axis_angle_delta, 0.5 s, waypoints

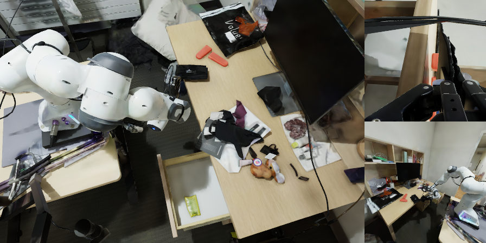R 528 95 32, 59 80 -12, 6 10 99, 7. Camera 308 -645 1024, 14 43 -89, 95 -30 0

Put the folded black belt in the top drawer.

position: -7.0 -11.5 9.5; rotation: -0.29 0.53 -0.80 9.8; gripper: 0.0
